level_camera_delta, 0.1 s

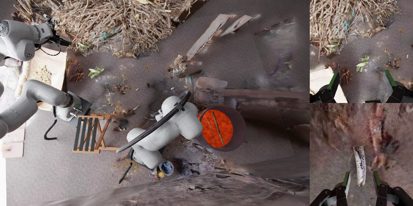R 174 1362 120, 0 100 -1, -33 0 -94, 52. L -581 863 604, 23 87 44, 88 1 -48, 91. Camera 1424, 0 98 21, 100 0 0

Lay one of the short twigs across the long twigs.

R498509501500500500501
